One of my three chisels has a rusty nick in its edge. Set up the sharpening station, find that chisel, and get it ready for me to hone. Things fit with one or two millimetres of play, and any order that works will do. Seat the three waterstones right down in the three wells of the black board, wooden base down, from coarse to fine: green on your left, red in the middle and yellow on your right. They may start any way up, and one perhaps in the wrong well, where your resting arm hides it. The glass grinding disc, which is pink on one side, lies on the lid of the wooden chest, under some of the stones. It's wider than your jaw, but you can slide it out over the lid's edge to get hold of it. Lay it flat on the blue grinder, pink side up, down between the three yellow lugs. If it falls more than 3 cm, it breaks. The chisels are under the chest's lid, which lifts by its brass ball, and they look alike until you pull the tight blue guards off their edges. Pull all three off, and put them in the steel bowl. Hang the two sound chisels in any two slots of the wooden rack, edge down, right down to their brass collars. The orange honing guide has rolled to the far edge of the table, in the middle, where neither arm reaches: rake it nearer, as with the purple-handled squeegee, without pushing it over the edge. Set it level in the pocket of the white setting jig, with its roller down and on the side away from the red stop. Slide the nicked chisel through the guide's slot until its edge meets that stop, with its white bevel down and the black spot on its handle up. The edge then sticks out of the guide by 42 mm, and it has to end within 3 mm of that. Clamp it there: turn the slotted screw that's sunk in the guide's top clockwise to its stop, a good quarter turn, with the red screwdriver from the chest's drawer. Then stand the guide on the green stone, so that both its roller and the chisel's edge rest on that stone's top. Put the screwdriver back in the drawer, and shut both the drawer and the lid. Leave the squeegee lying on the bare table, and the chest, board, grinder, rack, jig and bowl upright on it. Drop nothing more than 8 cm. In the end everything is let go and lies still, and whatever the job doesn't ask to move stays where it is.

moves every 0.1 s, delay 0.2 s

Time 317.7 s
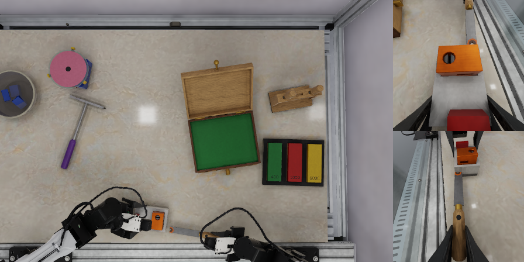C588 R515802179425565511518503598020 L461807197569571491488499401072

R488488510507521506490 L478525490495498512490
R489487513506518507490 L478525490495498512490
R489486516506518507490 L478525490495498512490
R488483516506517508490 L478525490495498512490
R486481513507515509490 L478525490495498512490
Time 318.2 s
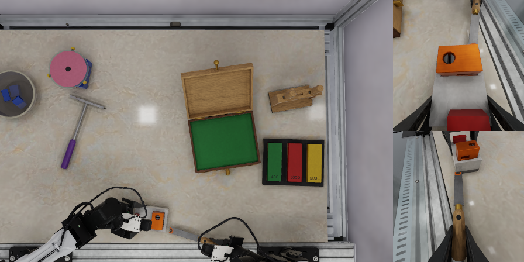C588 R514805176429567522530501595020 L461807197569571491488499401072

R484478511507514510490 L478525490495498512490
R482477512506514511490 L478525491495498512490
R481476511506514511490 L478525490495498512490
R482476513506513511490 L478525490495498512490
R483476514506512511490 L478525490495498512490
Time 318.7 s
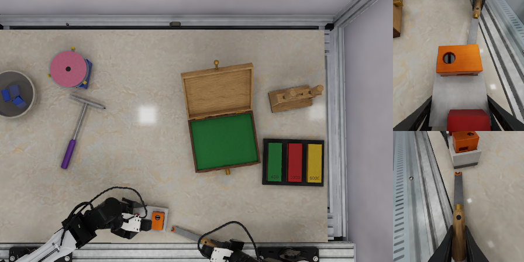C588 R514806174432569526535499594020 L461807197569571491488499401072

R484476516506511511490 L478525490495498512490
R484476516506510511490 L478525491495498512490
R484477515506509511490 L478525491495498512490
R484477515506509511490 L478525490495498512490
R486478513505508510490 L478525490495498512490
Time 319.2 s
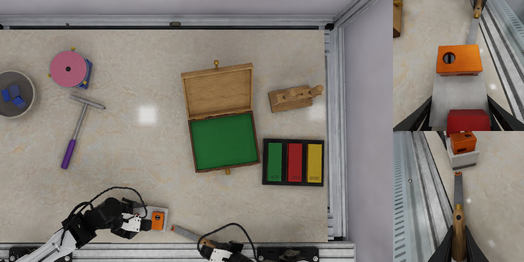C588 R513805174432568529539499592020 L461807197569571491488499401072

R489482512505506508490 L478525490495498512490
R494488509504505506490 L478525490495498512490
R498494506503503503490 L478525491495498512490
R499496504502502502490 L479525490495498512490
L478525490495498512490
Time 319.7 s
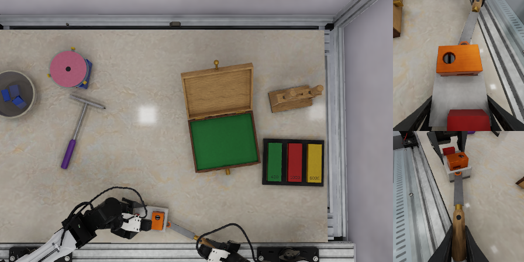C588 R510800177429560536545499589020 L461807197569571491488499401072

R502503499 L478525490495498512490
R502504498 L478525490495498512490
R502504498 L478525490495498512490
R502504499 L478525490495498512490
R502504499 L478525491495498512490
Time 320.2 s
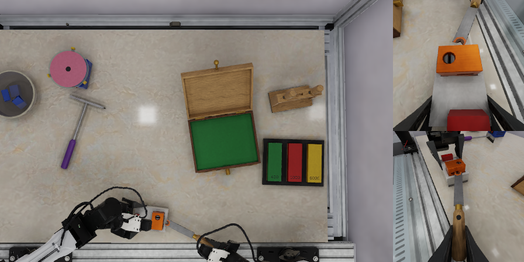C588 R509799178428559538546498589020 L461807197569571491488499401072

R502504499 L479524490495498512490
R502503499 L478525490495498512490
R502503499 L478525491495498512490
R502503499 L478525491495498512490
R502503499 L478525490495498512490
R502503499 L478525490495498512490
R502503499 L478525491495498512490
R502502499 L478525490495498512490
R501502499 L478524490495498512490
L478525490495498512490
L478525490495498512490
L478525490495498512490
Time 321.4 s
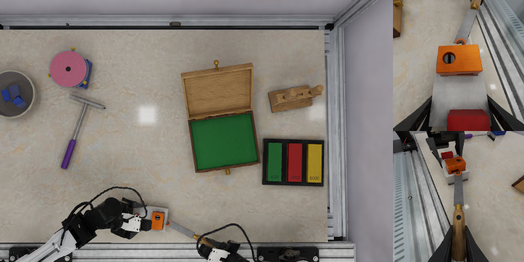C588 R510800178429560537545498589020 L461807197569571491488499401072

L478525490495498512490
R500501502 L478525490495498512490
R499502504500499501490 L478525490495498512490
R497502504 L478525490495498512490
R495502503 L478525490495498512490
R492499503 L478525490495498512490
R491498502 L478525491495498512490
R492498502 L478525490495498512490
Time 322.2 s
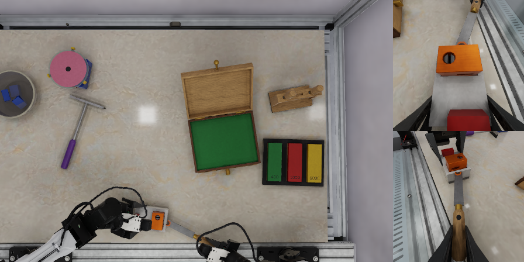C588 R509801177429560536544499590020 L461807197569571491488499401072

R492498503 L478525490495498512490
R494499503 L478525490495498512490
R495498502 L478525491495498512490
R497499502 L478525490495498512490
R498499502 L478525490495498512490
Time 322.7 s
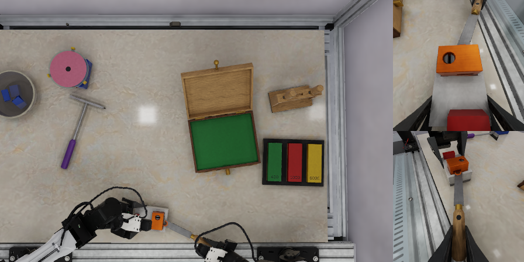C588 R507801177428559536544500590020 L461807197569571491488499401072

R498498502 L478525490495498512490
R498498502 L478525490495498512490
R498499502 L479525491495498512490
R498499502 L478525490495498512490
R499499502 L478525491495498512490
L478525491495498512490
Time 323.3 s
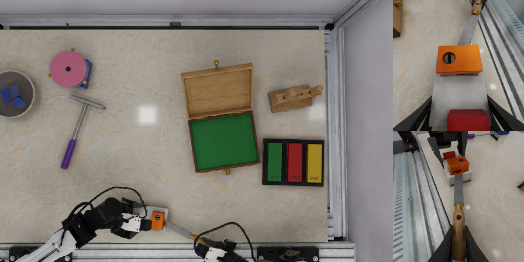C588 R507801178428559536544499590020 L461807197569571491488499401072

L478525490495498512490
L478525490495498512490
L478525490495498512490
R500499497 L478525491495498512490
R499499494 L478525490495498512490
R499500492 L478525490495498512490
R499500491 L478525490495498512490
